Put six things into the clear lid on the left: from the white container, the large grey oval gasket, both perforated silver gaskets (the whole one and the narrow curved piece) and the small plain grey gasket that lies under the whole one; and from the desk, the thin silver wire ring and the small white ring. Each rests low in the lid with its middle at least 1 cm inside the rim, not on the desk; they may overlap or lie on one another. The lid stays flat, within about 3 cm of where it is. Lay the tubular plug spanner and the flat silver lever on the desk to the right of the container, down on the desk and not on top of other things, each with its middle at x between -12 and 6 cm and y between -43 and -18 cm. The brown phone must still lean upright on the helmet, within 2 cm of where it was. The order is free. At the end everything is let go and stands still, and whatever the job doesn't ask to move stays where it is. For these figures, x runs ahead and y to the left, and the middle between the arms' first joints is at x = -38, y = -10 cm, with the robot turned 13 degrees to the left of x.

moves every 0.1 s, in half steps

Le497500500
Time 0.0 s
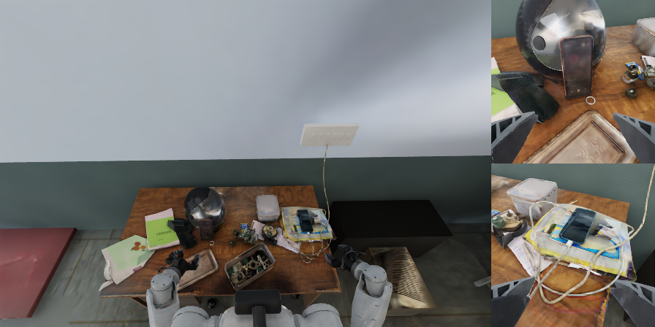C547 R607779362469560574592500539079e589762250 L429780360520559578597499476079e439764237

L497500500500502503500e490496499
L492498501498504506500e477492499
L487498500498506509500e466488497
L483498499497508510500e456482497
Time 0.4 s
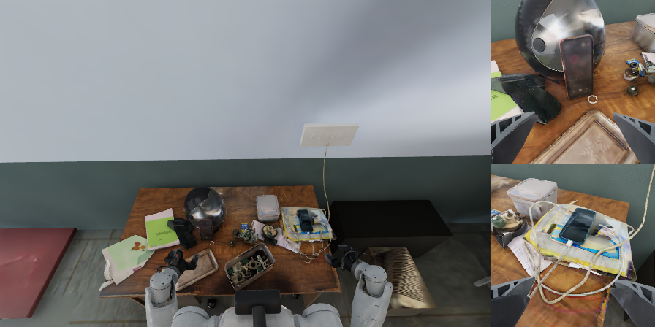C547 R607779362469560574592500539079e589762250 L428779360520560578596503473079e436763237

L480498499497508513500e446476496
L477496502497510516500e437470497
L479494503496514517500e431464502
L478492505495514519500e424456507
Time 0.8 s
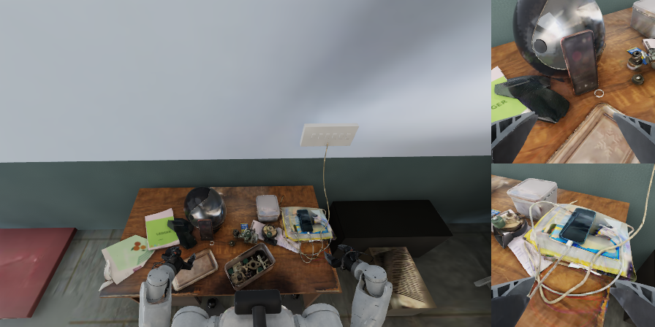C547 R607779362469560574592500539079e589762250 L425778361520563575593512465079e423757237

L478488508493516520500e420448512
L481486510493518520500e418440517
L484484516494520523500e417432525
L489484517494522523500e419424532
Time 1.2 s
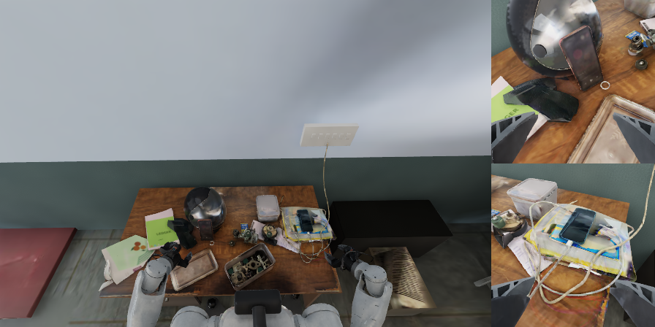C547 R607779362469560574592500539079e589762250 L421774363519569569585523453079e407745240

L497482519494522523500e424418538
L503482521492522525500e429412548
L514482524491526524500e436406558
L521484528492528522500e444402568
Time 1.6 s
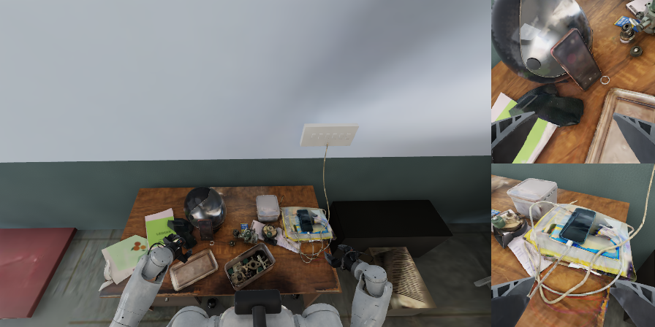C547 R607779362469560574592500539079e589762250 L424770368519576561569534436079e391725252

L530486530492528522500e454402577
L542490527492528522500e466402584
L552492528491528521500e480402593
L562498526489530519500e492406600
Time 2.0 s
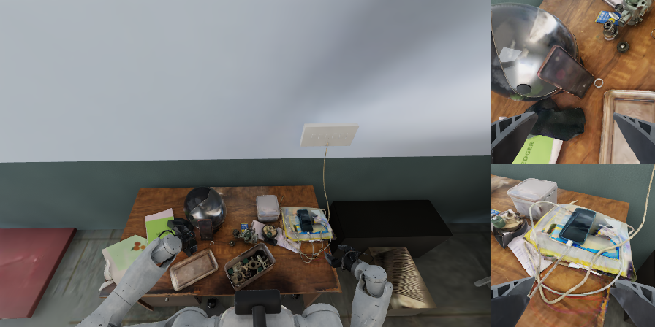C547 R607779362469560574592500539079e589762250 L432768373519582554553538424079e385708267

L572502523489530519500e505412603
L580506517490530518500e520418605
L585512511490530518500e531422604
L590516507490530515500e544432604
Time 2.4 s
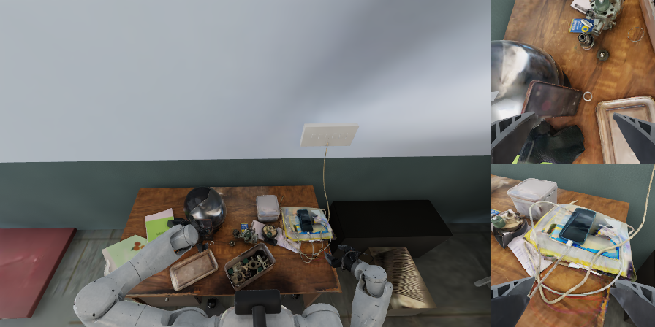C547 R607779362469560574592500539079e589762250 L450769377519589542527536411079e390689290

L597524500488530514500e553440602
L599528494490528512500e561450598
L601532485490528512500e569458592
L599534475490526509500e573466584
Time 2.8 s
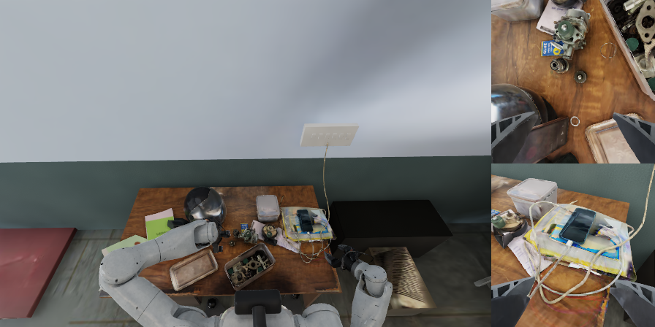C547 R607779362469560574592500539079e589762250 L470775375519593531506530405079e402679310

L598536470490526509500e577474577
L592536465490524509500e579482568
L587536461489522507500e578488560
L580534460491522505500e574492551
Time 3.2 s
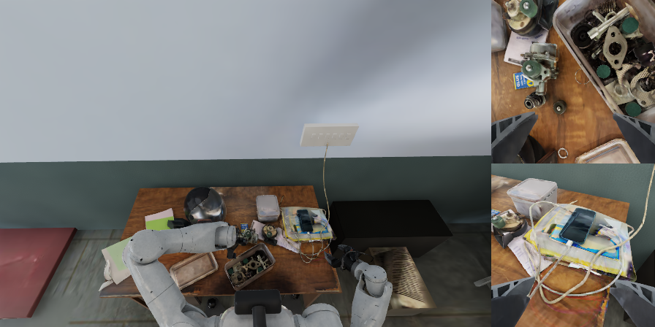C547 R607779362469560574592500539079e589762250 L489782367518596521489523403079e418675323

L573534459493520505500e571496543
L566530458493516505500e566500537
L555528460492514504500e558502530
L547522466495512503500e549502523
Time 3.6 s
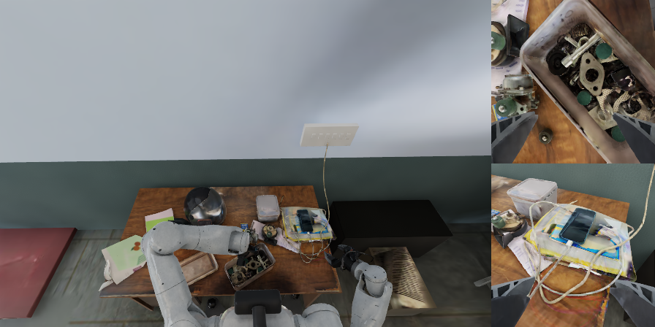C547 R607779362469560574592500539079e589762250 L500787359517598514478518404079e429675330

L536518473496510502500e540502518
L525514479496506502500e529502512
L515508489e516502506
L505504497e506502502
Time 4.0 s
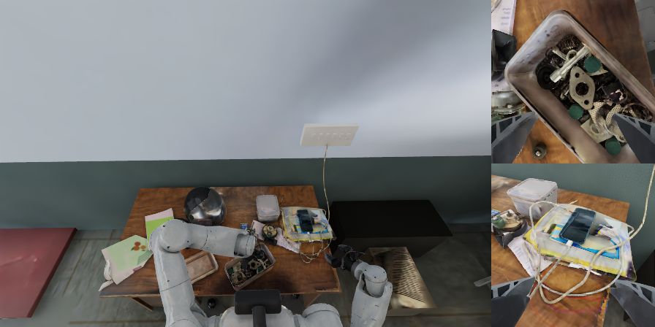C547 R607779362469560574592500539079e589762250 L505790355516598511473515405079e436675332

hold
hold
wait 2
L510524498500500500478
L517542496500500500478
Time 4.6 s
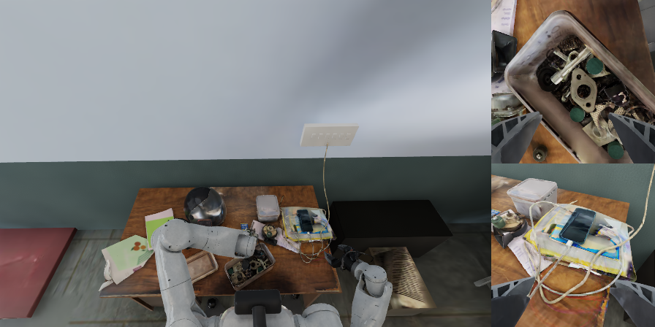C547 R607779362469560574592500539079e589762250 L506791355516598512473516405070e436676333

L512538492500500500487
L507532495
L504530498
L503530497e522508508
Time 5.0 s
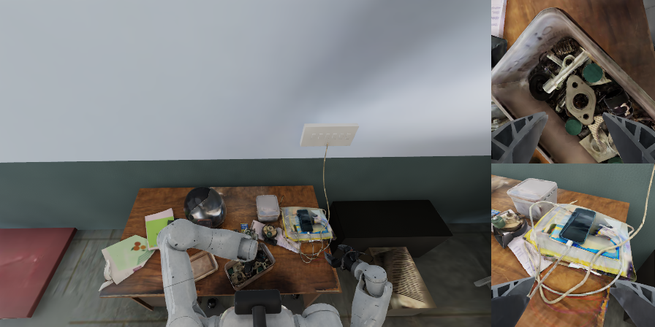C547 R607779362469560574592500539079e589762250 L509799354516598512473516405057e440682336

L501522498e522500505
L498518499
L500512503
L500514500
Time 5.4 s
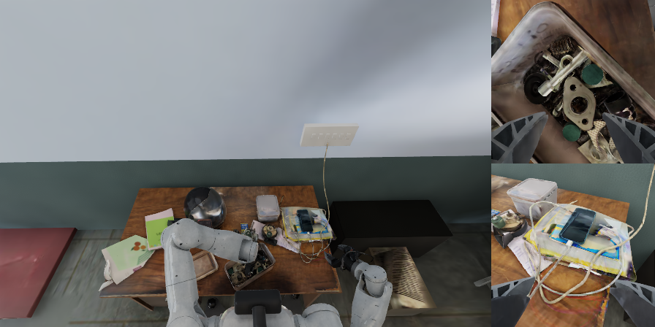C547 R607779362469560574592500539079e589762250 L509802354516598512473516405057e443682337

L500512500
L501512498e519494503
L503512500e524492502
L497506503
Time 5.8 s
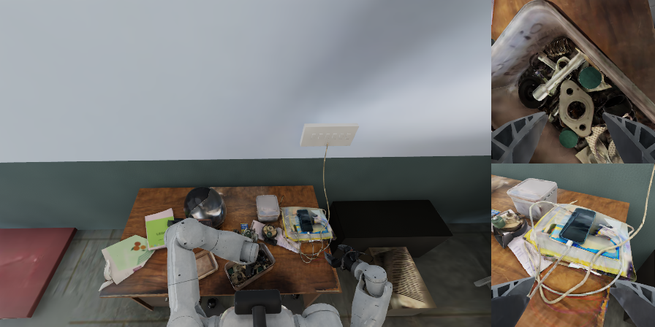C547 R607779362469560574592500539079e589762250 L509805353516598511473516405057e445682337

L498502506
hold
hold
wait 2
L499514502
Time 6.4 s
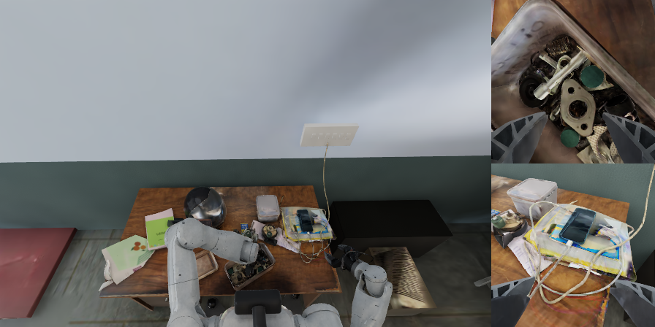C547 R607779362469560574592500539079e589762250 L509805354516598512473516405057e446683337

L499528502
L498534496
L498530496e523508506
L500524497e526502503
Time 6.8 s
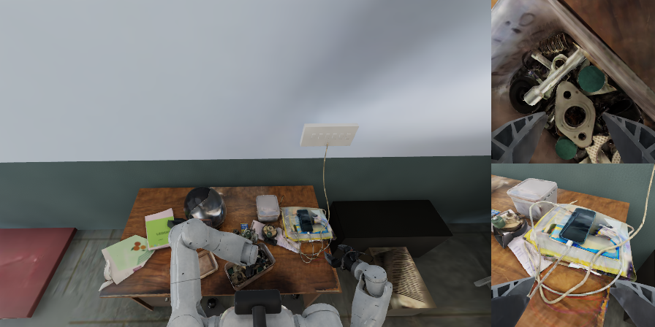C547 R607779362469560574592500539079e589762250 L509811354517598512473516405057e448685338

L496520502
L497514503
L498512499
L501506498500500500493e516494500
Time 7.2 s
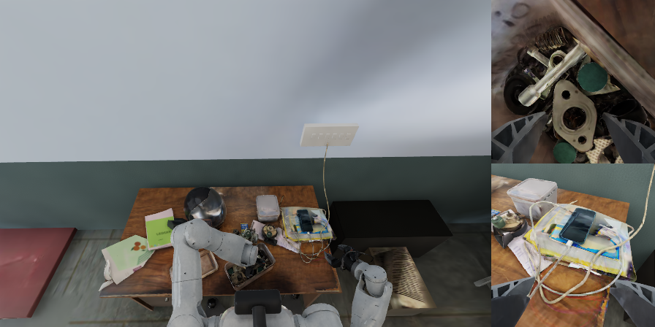C547 R607779362469560574592500539079e589762250 L509813354516598512474516405057e450686339

L501504498500500500493e516492500
L497500503500500500486
L497498503500500500486
L499498502500500500486
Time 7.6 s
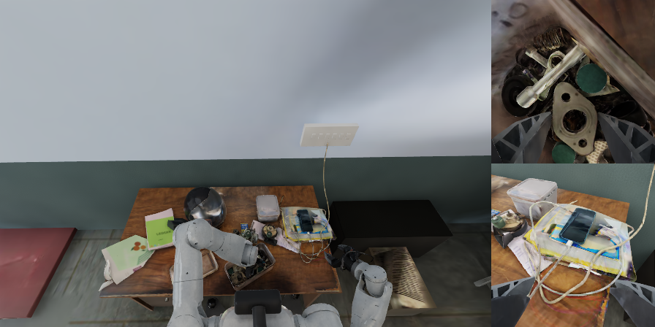C547 R607779362469560574592500539079e589762250 L509813354516598512474516405046e452685339

L499500502500500500486
L498500499500500500493
L498500499500500500493
L497480500500500500493
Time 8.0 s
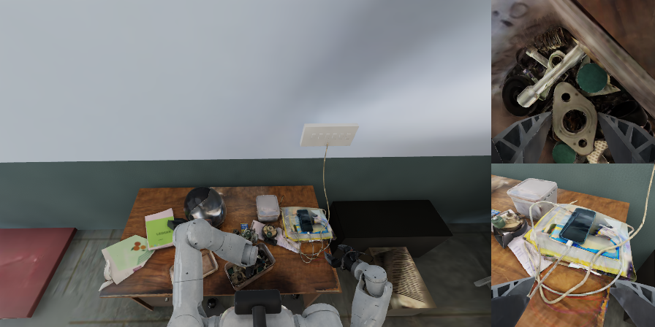C547 R607779362469560574592500539079e589762250 L509813354516598512474516405046e452685339

L496462499
L487442500
L477436499
L462428499
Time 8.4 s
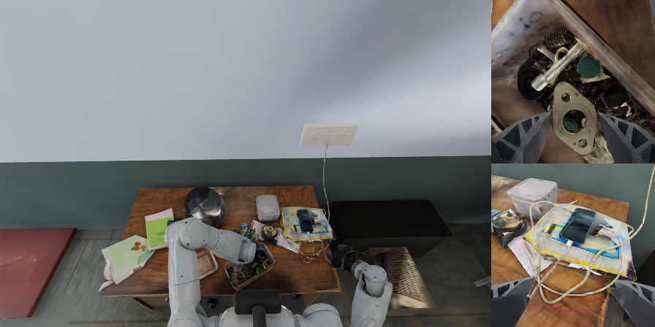C547 R607779362469560574592500539079e589762250 L505802353516598511474515405046e447676335

L453426497
L451434496
L453442497
L473468498
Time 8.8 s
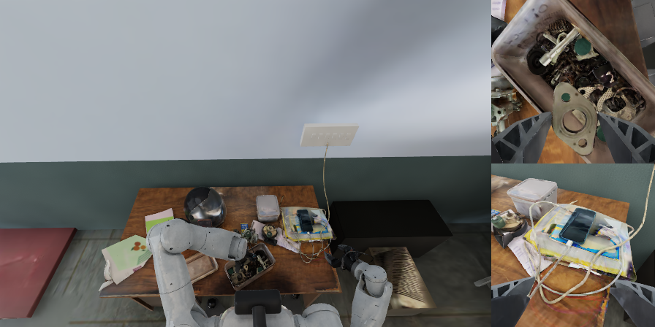C547 R607779362469560574592500539079e589762250 L497790353516598512474516405046e438666328

L492488501
hold
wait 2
L470500496497494500490
L440500494494486501490
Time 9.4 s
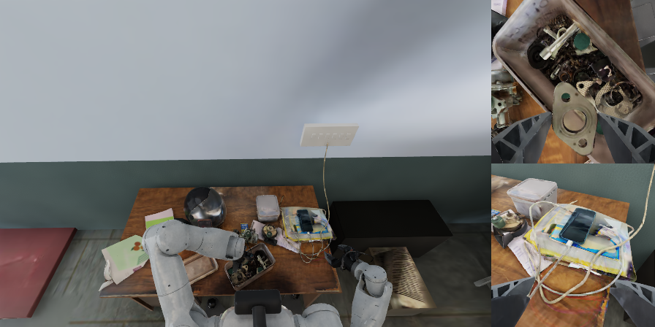C547 R607779362469560574592500539079e589762250 L493790353516598511477515404046e435664326

L449500496496488502490
L450502495496490502490
L437502492494486501490
L427504494493482499490
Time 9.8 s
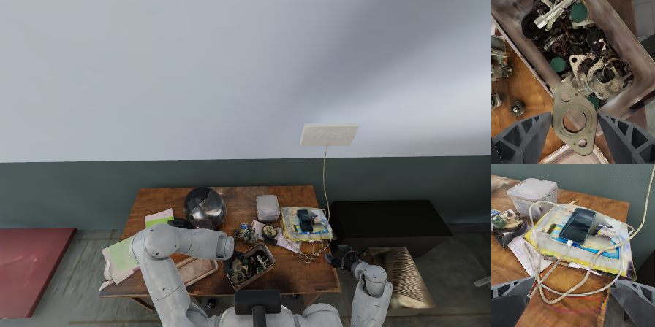C547 R607779362469560574592500539079e589762250 L481790351515599509486511402046e427664322

L430508494493484499490
L427510494494484501490
L425512493494482501490
L450508495497488500490
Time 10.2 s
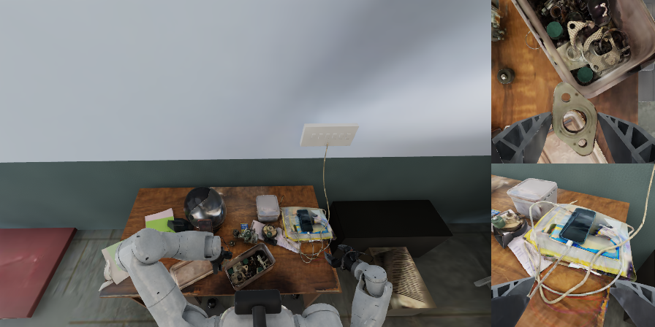C547 R607779362469560574592500539079e589762250 L467792350514599506497507400046e419664317

L451514496494488501490
L440518494494486501490
L426522495494482501490
L451514496496488499490
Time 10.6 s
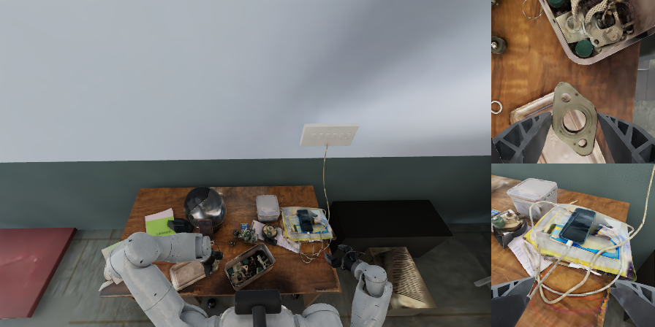C547 R607779362469560574592500539079e589762250 L457795349514599504505503400046e415665314

L452518499497488500490
L443526497494484501490
L430534494493480502490
L453524494494488501490
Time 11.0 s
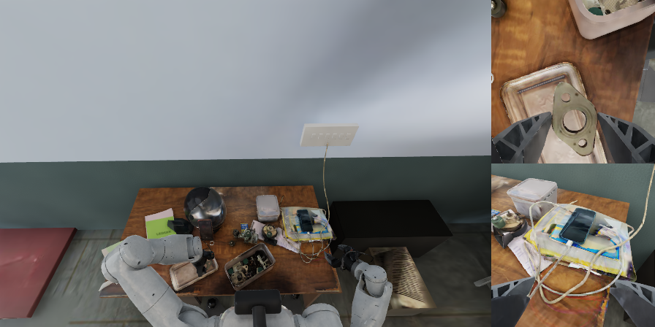C547 R607779362469560574592500539079e589762250 L445800348513599502516500401046e410668313

L453526494494488501490
L443530494494486501490
L430538491494482501490
L455526494496488499490
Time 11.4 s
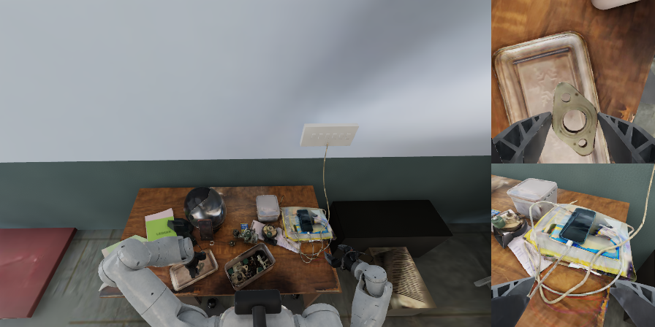C547 R607779362469560574592500539079e589762250 L436805348514599500525497403046e407671312

L455528494494488501490
L445534494494486501490
L444534492494486501490
L448536491494486501490
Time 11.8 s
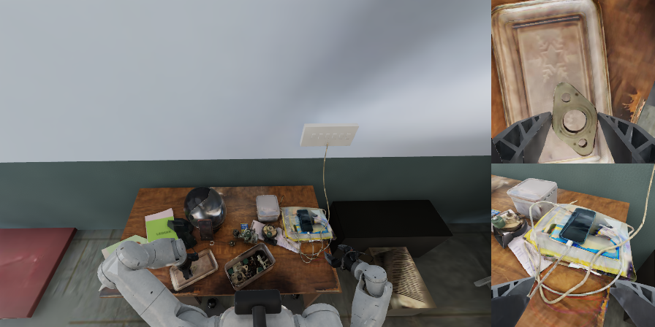C547 R607779362469560574592500539079e589762250 L426811347514599498534493406046e405676312

L448540493494484501490
L454542493494486501490
L465538495496492502490
L483528496
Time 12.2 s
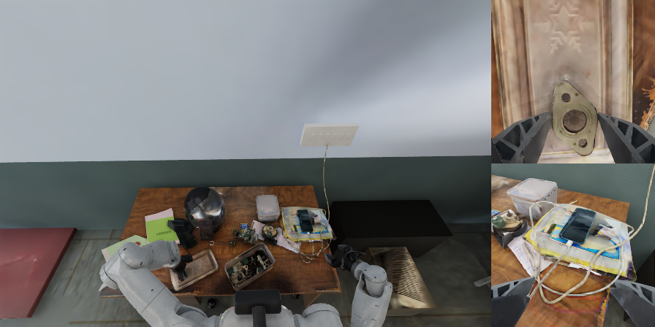C547 R607779362469560574592500539079e589762250 L418818346513599496541491409046e403682313

L494522498e493522502
L500512500500498500514e494514498
L500506500500498500513
L500502500500500500509
